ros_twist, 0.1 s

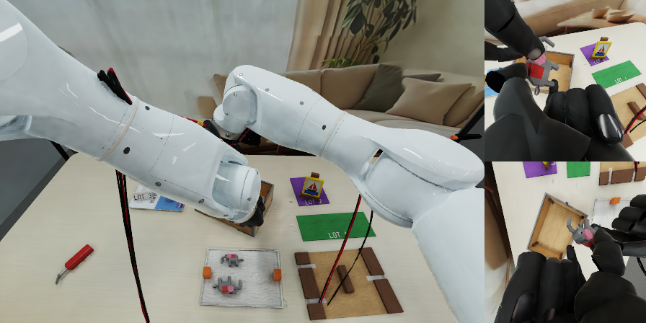R 489 10 253, -42 -37 -83, -59 -58 56, 46, tips -15 -123 199, -13 -180 195, -20 -127 109, -5 -129 101, 11 -125 93. L 454 -2 220, 90 21 -38, -20 -57 -80, 42, tips -31 108 193, -31 161 188, -33 122 110, -15 126 104, -3 128 97. Camera 82 -11 704, 72 1 -70, 0 -100 -1

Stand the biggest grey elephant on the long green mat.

right_twist: {linear: {x: -0.013, y: -0.013, z: -0.023}, angular: {x: 0.00, y: 0.00, z: 0.00}}
right_gripper: {position: 0.047}
right_thumb: {thumb_x: 0.000, thumb_y: 0.000, thumb_z: 0.000}
right_index: {index_x: 0.000, index_y: 0.000, index_z: 0.000}
right_middle: {middle_x: 0.000, middle_y: 0.000, middle_z: 0.000}
right_ring: {ring_x: 0.000, ring_y: 0.000, ring_z: 0.000}
right_little: {little_x: 0.000, little_y: 0.000, little_z: 0.000}
left_twist: {linear: {x: 0.000, y: 0.000, z: 0.000}, angular: {x: 0.00, y: 0.00, z: 0.00}}
left_gripper: {position: 0.026}
left_thumb: {thumb_x: 0.000, thumb_y: 0.000, thumb_z: 0.000}
left_index: {index_x: 0.000, index_y: 0.000, index_z: 0.000}
left_middle: {middle_x: 0.000, middle_y: 0.000, middle_z: 0.000}
left_ring: {ring_x: 0.000, ring_y: 0.000, ring_z: 0.000}
left_little: {little_x: 0.000, little_y: 0.000, little_z: 0.000}
